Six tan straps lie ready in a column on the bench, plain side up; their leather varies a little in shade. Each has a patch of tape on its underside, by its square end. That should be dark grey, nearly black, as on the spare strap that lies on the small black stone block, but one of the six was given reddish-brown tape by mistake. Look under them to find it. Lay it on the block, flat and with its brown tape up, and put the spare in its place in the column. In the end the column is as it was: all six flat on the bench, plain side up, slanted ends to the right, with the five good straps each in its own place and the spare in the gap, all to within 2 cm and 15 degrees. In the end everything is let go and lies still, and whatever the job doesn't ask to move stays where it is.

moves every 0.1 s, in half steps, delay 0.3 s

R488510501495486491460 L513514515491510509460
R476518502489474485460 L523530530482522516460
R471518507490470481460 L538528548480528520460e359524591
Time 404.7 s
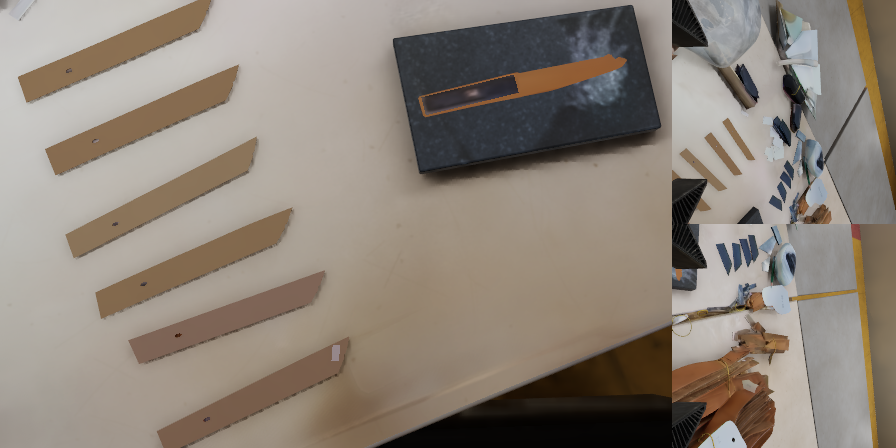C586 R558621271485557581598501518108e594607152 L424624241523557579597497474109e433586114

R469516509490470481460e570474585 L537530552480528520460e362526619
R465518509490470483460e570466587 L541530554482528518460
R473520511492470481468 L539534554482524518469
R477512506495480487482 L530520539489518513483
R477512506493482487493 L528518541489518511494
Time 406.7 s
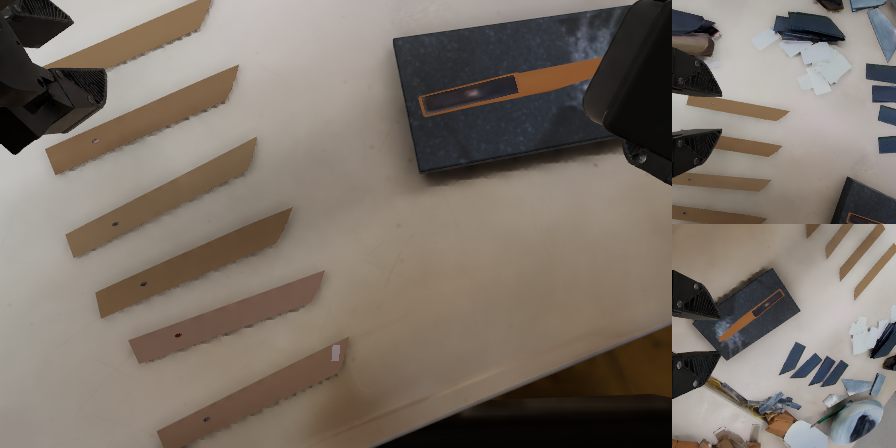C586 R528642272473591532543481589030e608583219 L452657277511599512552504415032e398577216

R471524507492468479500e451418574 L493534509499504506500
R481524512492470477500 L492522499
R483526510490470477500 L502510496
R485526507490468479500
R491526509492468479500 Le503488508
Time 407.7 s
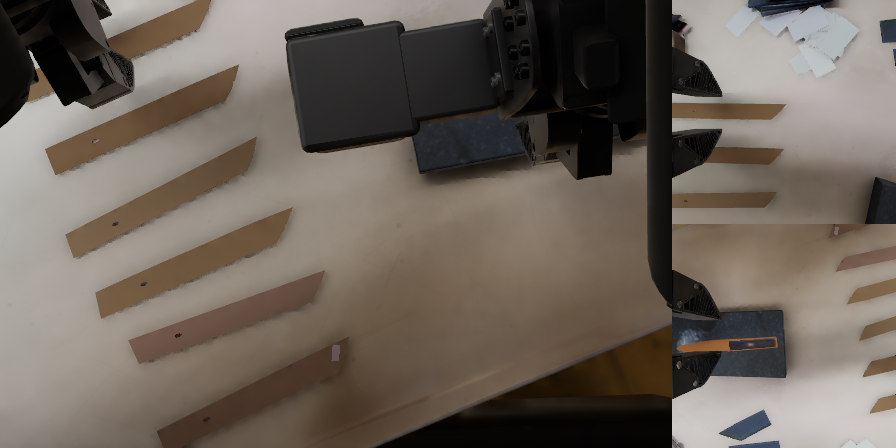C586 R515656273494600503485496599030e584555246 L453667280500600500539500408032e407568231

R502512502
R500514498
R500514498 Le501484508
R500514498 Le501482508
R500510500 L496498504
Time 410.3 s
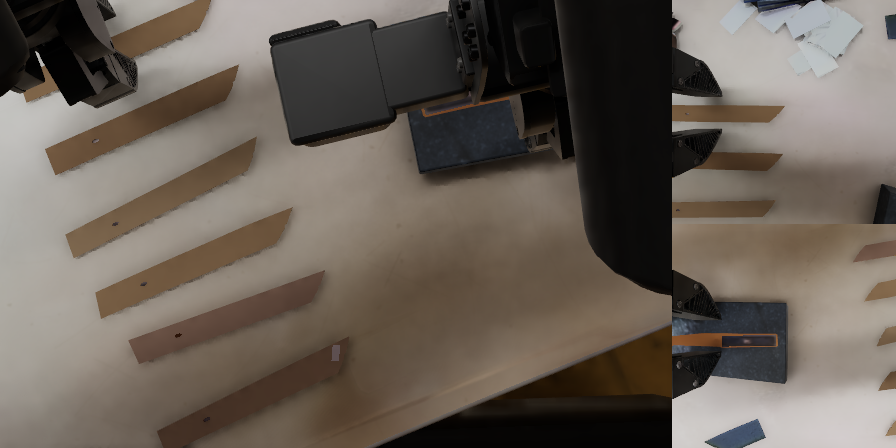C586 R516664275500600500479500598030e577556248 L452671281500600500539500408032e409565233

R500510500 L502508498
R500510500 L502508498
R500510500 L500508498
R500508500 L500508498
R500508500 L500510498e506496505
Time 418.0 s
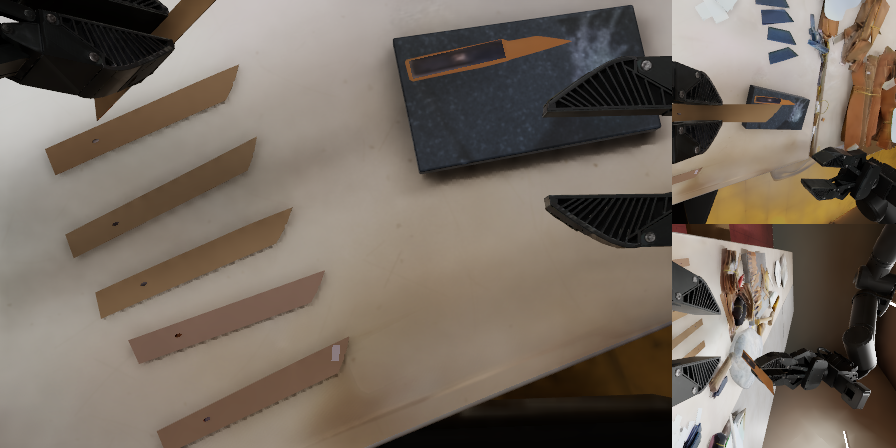C586 R514635263400500499499500600039e613586210 L467637275570571491524465410016e387558212

L475558508505502535500
L473560507503502536500
L473562507503502536500
L471562509505500535500e535526531
L473562505503500534500e539532530
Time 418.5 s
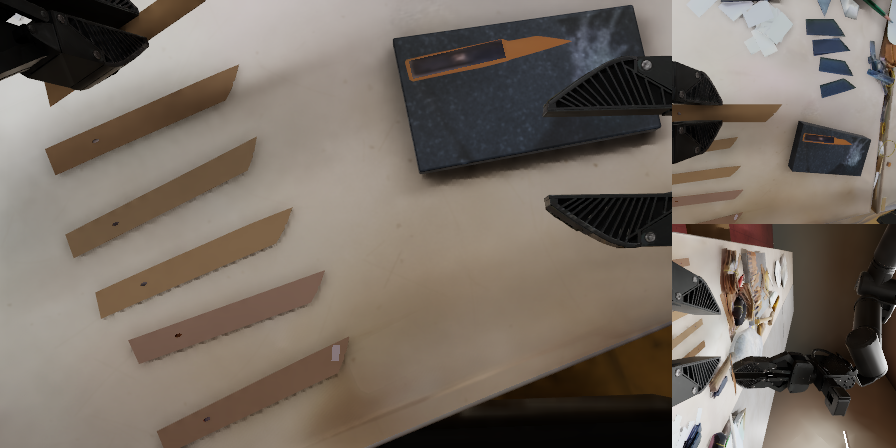C586 R514635263400500499499500600039e613586210 L461649278547588495533477409016e391558218

L482562502503500534500
L488554503503500534500
L488552497503500536500
L494538495502502522500
L503524492
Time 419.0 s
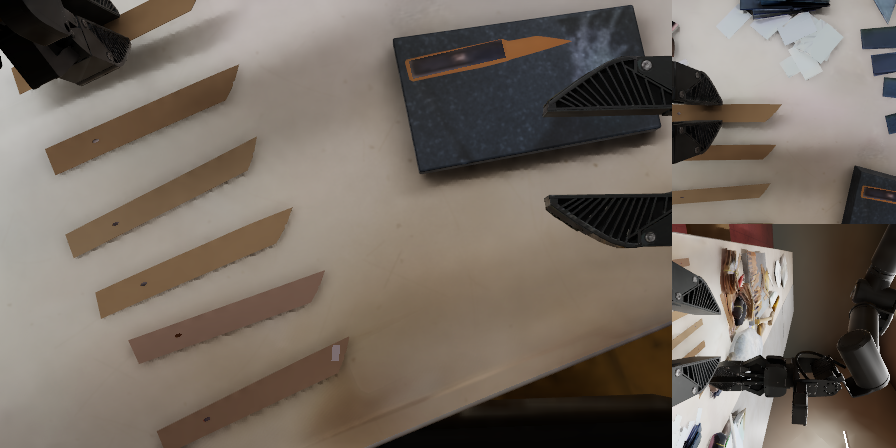C586 R514635263400500499499500600039e613586210 L453666281513599499539494408016e402564228

L494510499500498500515
L498504498500500500514
L498502498498500500511
hold
L496500502
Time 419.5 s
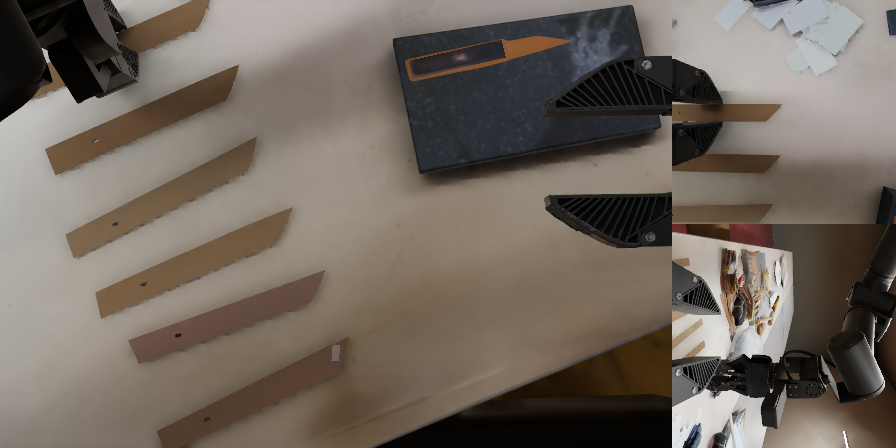C586 R514635263400500499499500600039e613586210 L453673281500600500538500408022e409568232

hold
hold
L498488500
L500476500
L510468479
L518468463
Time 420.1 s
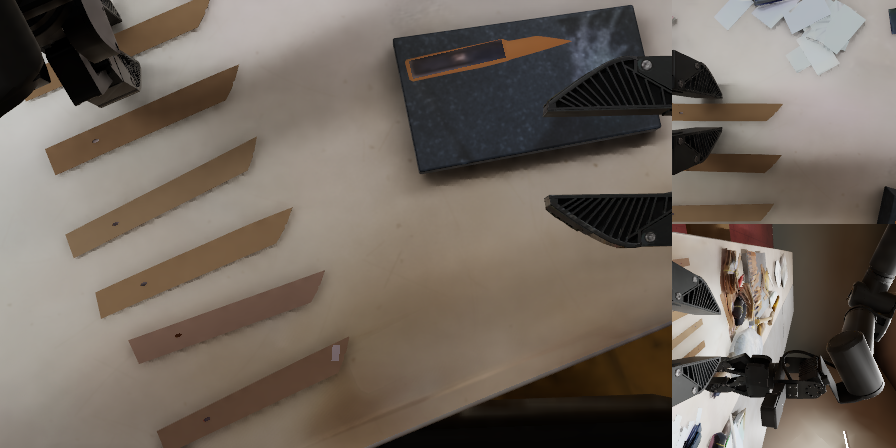C586 R514635263400500499499500600039e613586210 L452673281500600500538499408029e409568232

L517480467500498498500
L515494471
L513502469e496500498
L515504471e498496500
L506502480
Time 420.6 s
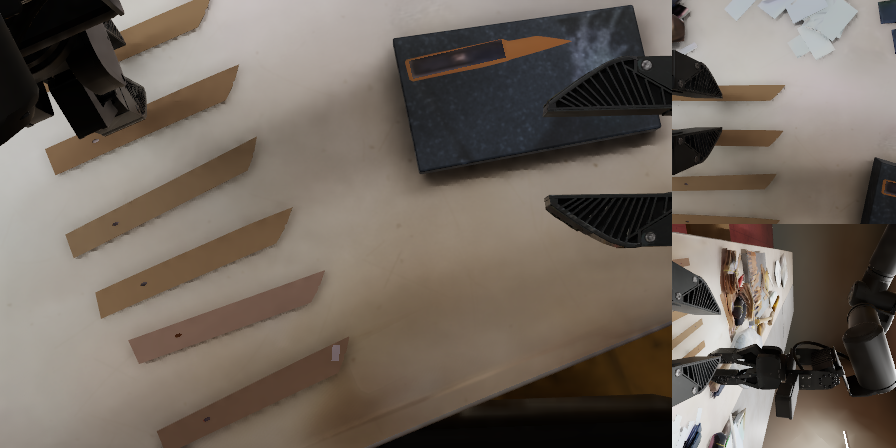C586 R514635263400500499499500600039e613586210 L455667276500600500539500408029e407567231

L504502484
L503506490
L500510498e503488506
L500512500e503484510
L494510501
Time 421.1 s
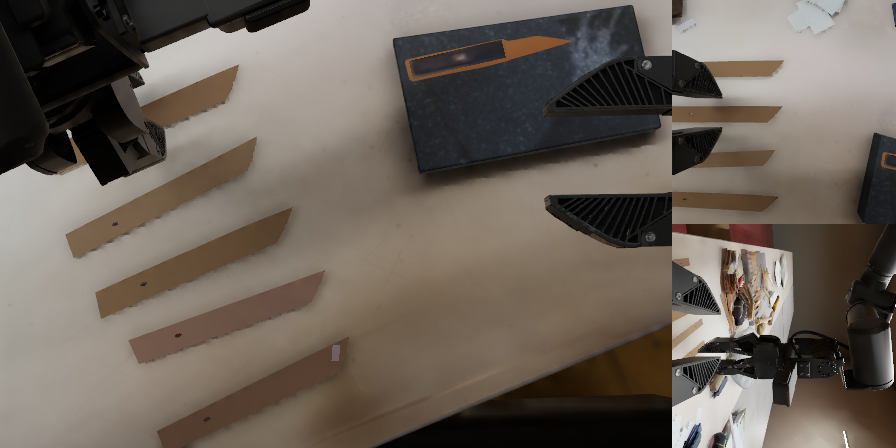C586 R514635263400500499499500600039e613586210 L457668270500600500539500408029e407568230

L498510500
L500512498
L500508498
L498504498e503488506
Le503486506
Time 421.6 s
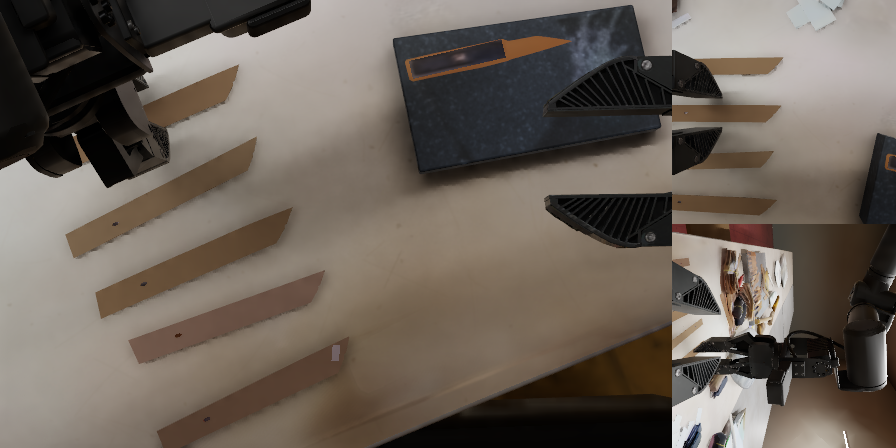C586 R514635263400500499499500600039e613586210 L457670270501600500539500408029e407566231

L496500504
hold
hold
hold
L500504498
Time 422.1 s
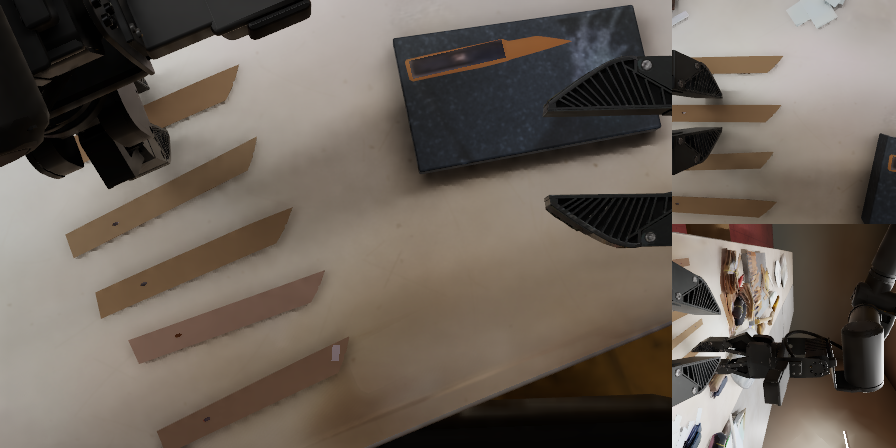C586 R514635263400500499499500600039e613586210 L457671270501600500539500408029e407565232

L500508498
L500512496
L500512496
L498512498
L498512500e505490509
L498508498e505488509
L496502502
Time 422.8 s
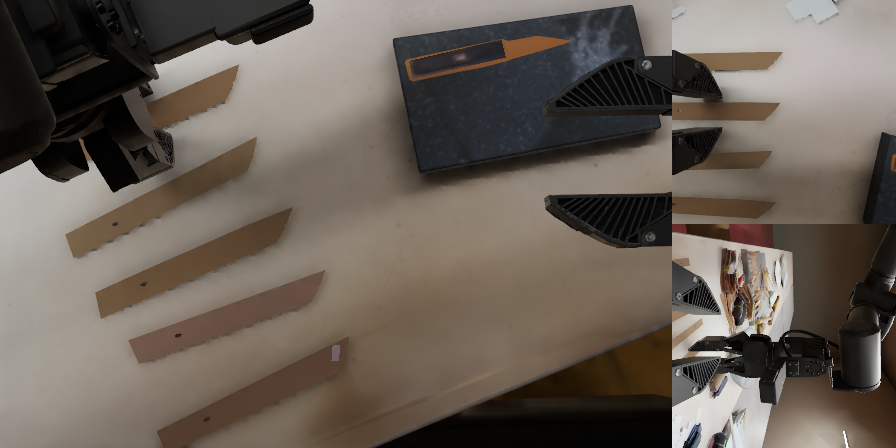C586 R514635263400500499499500600039e613586210 L458673269501600500540499408029e408566232

hold
hold
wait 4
L498502502500500502482
L498502502500500502482
L498502498500500500486
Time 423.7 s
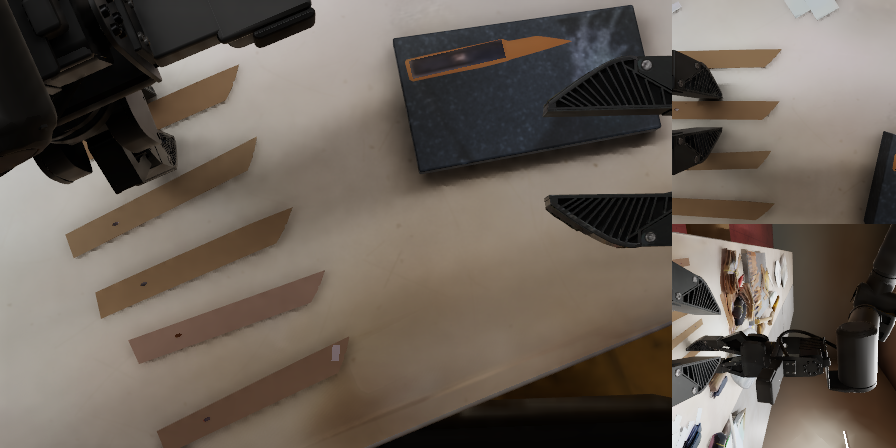C586 R514635263400500499499500600039e613586210 L458674269501600499539499408029e408565233

L501502494500500500495
L501502494500500500495
L501502494498500500495
L500494496498500500505
L500486498
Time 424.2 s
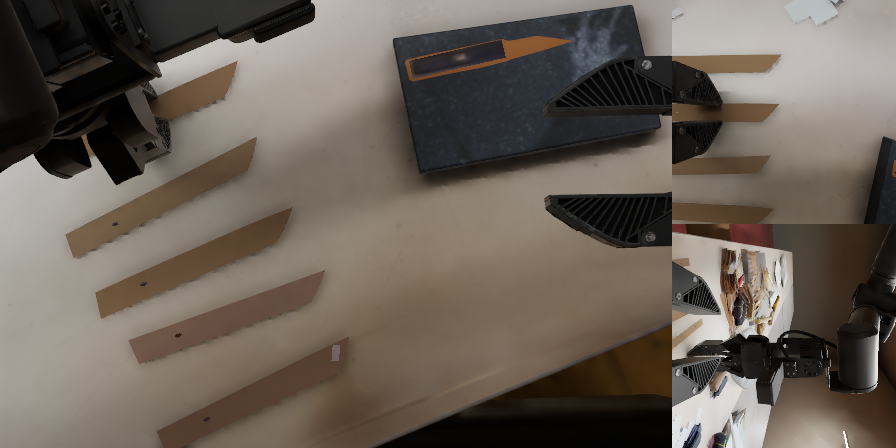C586 R514635263400500499499500600039e613586210 L457674270500600501540500408016e408565233

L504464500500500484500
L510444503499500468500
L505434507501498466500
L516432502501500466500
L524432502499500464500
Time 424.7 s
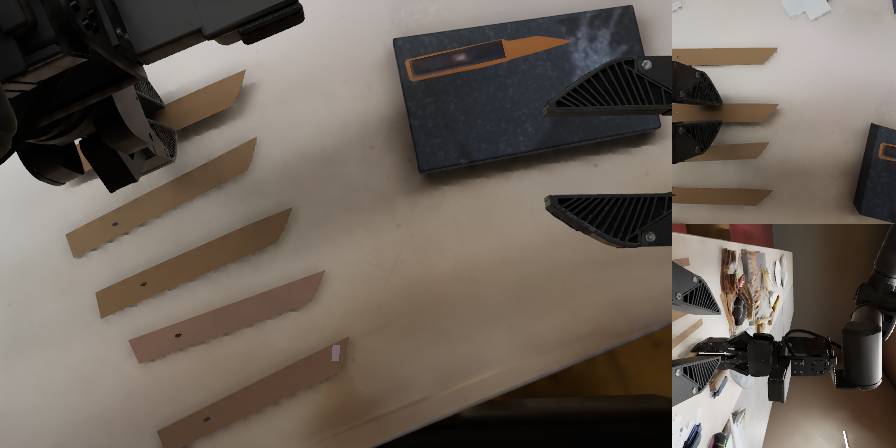C586 R514635263400500499499500600039e613586210 L459669269509600498539495408016e404562230

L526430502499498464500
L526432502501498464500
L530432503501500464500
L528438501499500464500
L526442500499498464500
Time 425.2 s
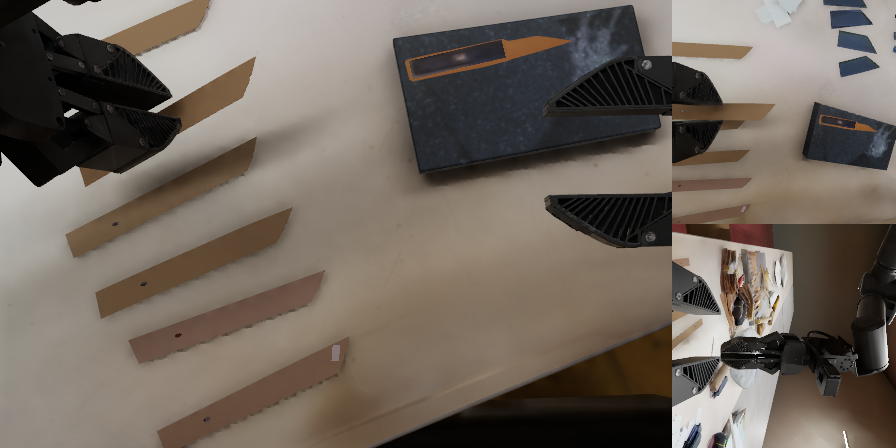C586 R514635263400500499499500600039e613586210 L465653268541591497536481409014e390555218

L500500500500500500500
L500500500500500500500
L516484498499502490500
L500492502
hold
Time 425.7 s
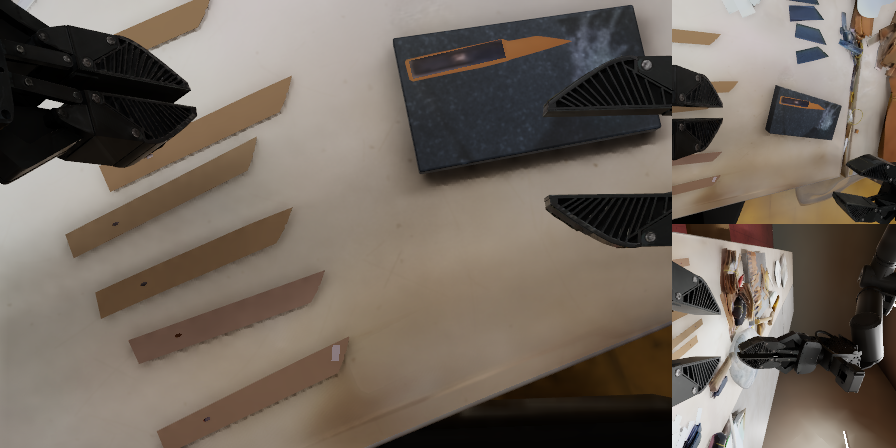C586 R514635263400500499499500600039e613586210 L470643267560580496530473409012e385554211

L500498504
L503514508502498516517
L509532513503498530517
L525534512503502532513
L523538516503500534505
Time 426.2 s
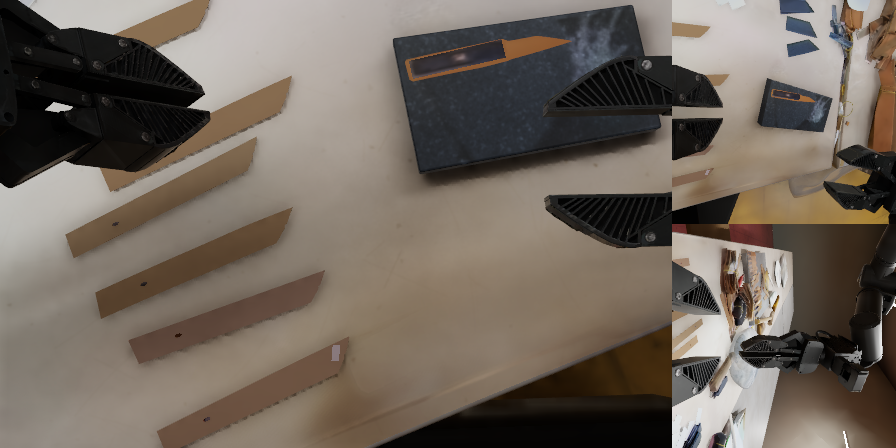C586 R514635263400500499499500600039e613586210 L470643267560580497531473409014e386554212

L520542518503500536500
L522544518501500534500
L521548516501498534500e585536560
L517548512501498532500e584538550
L516530504500500518500
